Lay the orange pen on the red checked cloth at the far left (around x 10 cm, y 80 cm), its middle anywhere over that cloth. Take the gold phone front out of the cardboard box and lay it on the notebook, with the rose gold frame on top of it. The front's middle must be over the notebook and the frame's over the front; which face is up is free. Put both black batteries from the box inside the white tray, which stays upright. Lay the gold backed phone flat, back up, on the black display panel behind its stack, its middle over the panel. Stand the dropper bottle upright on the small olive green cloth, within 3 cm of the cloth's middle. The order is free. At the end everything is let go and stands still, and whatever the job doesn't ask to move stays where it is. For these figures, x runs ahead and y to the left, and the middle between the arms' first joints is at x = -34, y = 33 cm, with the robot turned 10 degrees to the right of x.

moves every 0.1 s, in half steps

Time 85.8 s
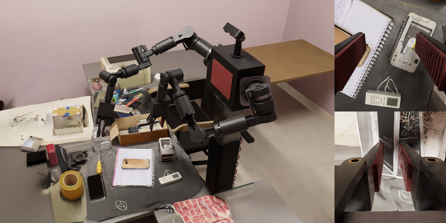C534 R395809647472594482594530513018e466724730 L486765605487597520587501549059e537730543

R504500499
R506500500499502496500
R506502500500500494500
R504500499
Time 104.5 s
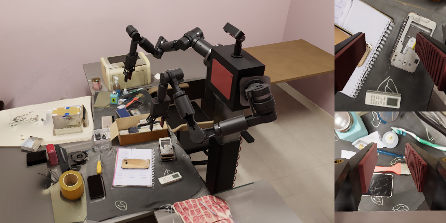C534 R429776765477596513552501585035e486740802 L486765605487597520587501549059e537730543

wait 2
R491528501e513514500
R469594508498500499500e543540505
R463648521e569558508
R480632527e564550506
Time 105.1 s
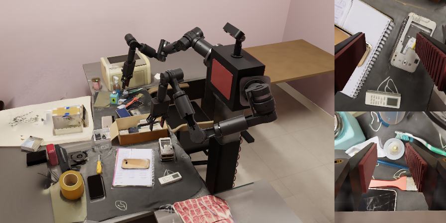C534 R423795767477597512551501586035e493746803 L486765605487597520587501549059e537730543

R499566515e531524503
R502518505
hold
hold
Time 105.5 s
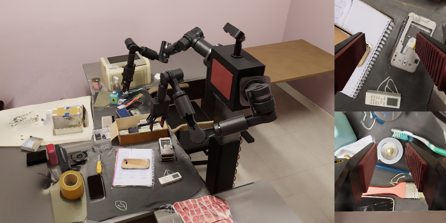C534 R423800769478597512552501585035e497749803 L486765605487597520587501549059e537730543

hold
R500500500502500501465
R500498500502500501465
R500500500500500500476
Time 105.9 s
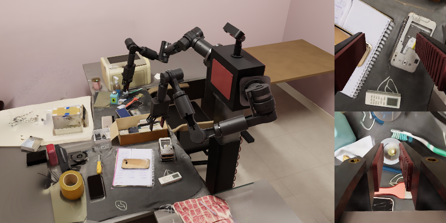C534 R423800769478597513552501586018e497748803 L486765605487597520587501549059e537730543

R500500500500500500482
R500500500500500500483
R500500500500500500483
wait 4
R503456499
R505414498
R496396494
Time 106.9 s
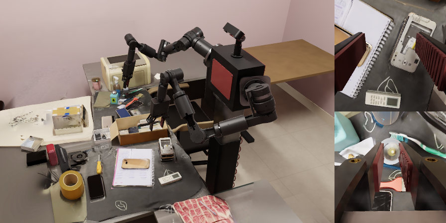C534 R423790769478597513552500585018e492745802 L486765605487597520587501549059e537730543

R492398493
R466410488
R444422484
R426432482
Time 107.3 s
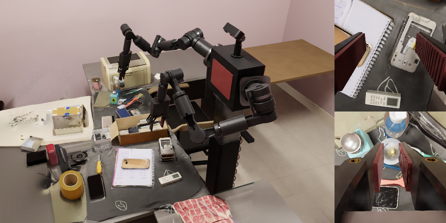C534 R416773766478597513552501585018e480734799 L486765605487597520587501549059e537730543

R417438483
R412438485e445414482
R413438488
R449462494
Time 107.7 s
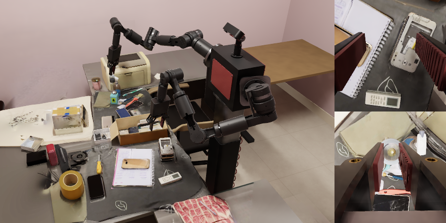C534 R399761764477596513552501585018e470719796 L486765605487597520587501549059e537730543

R484486498
hold
hold
R487518500e501508496
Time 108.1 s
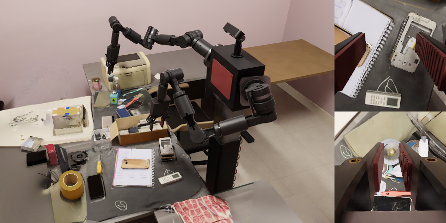C534 R398760764477596513552501585018e469717795 L486765605487597520587501549059e537730543

R457570495496502501490e504534482
R432630493496504501490e510560467
R431668492e512572455
R448664492503498499490e511566453
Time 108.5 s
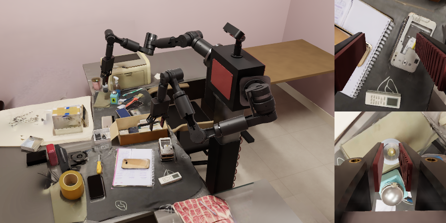C534 R385786762477597512553502585018e470728789 L486765605487597520587501549059e537730543

R471616492e508544465
R492552493e502518482
R499512497
hold
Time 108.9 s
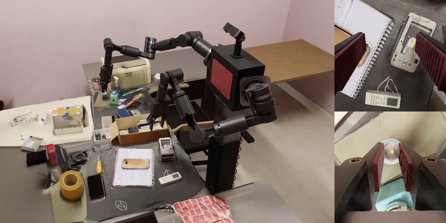C534 R383797762478597512552501585018e472733785 L486765605487597520587501549059e537730543

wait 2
R500502500
R500504500
R500504500
R500506500
R500506500
R500506500
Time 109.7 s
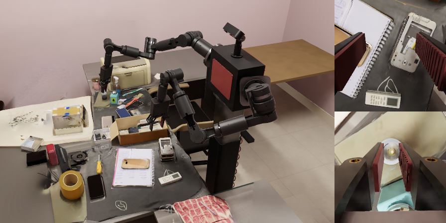C534 R383798761477597512552502585018e472733785 L486765605487597520587501549059e537730543

R500506500
R500506500
R500506500
R502506501
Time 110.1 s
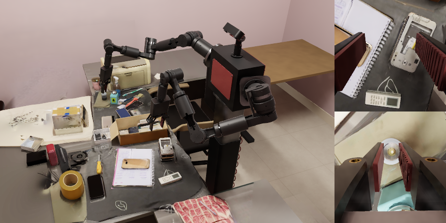C534 R383799761477597512552502585018e472734785 L486765605487597520587501549059e537730543

R502506501
R499506502
R500506500
R500500500
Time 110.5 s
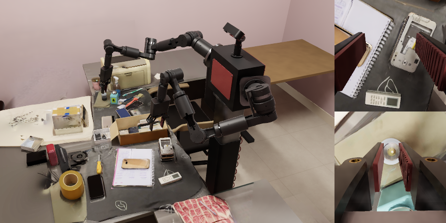C534 R382799761477597512552502585018e472734785 L486765605487597520587501549059e537730543

R500500500
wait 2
R502502501500500500525
R500500500500500500525
R500500500500500500523
R500500500500500500507
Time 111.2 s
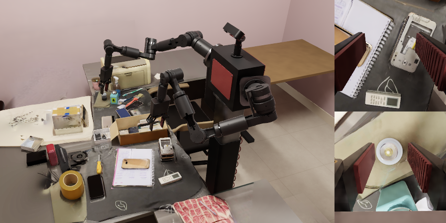C534 R383800761477597512552502585040e472734785 L486765605487597520587501549059e537730543

hold
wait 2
R506454496
R513408492
R516394474499500502508
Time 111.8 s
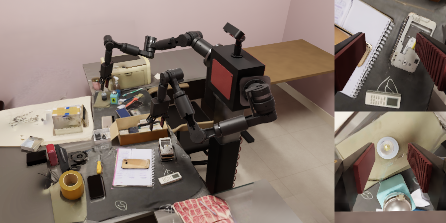C534 R384792761477597513552501585041e471731786 L486765605487597520587501549059e537730543

R521402459499500502508
R527412437500498500517
R529418425500498500513
R531422420500498500520
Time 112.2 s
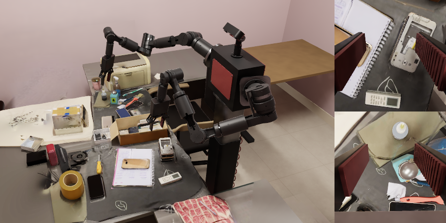C534 R391772748478597512552501585057e465724780 L486765605487597520587501549059e537730543

R532422418499498502514
R518452451499498502510
R504484482
hold
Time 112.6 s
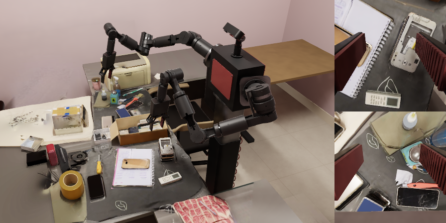C534 R394764739476596512551502586068e462721775 L486765605487597520587501549059e537730543

hold
hold
hold
hold
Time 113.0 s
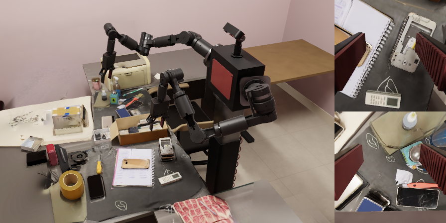C534 R394764739476596512551502586068e462721775 L486765605487597520587501549059e537730543

hold
hold
hold
hold
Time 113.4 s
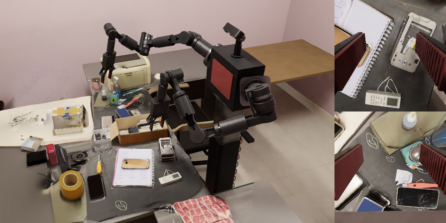C534 R394764739476596512551502586068e462721775 L486765605487597520587501549059e537730543

hold
hold
hold
hold
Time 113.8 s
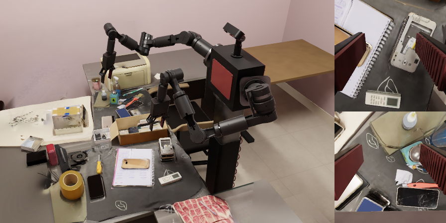C534 R394764739476596512551502586068e462721775 L486765605487597520587501549059e537730543

done
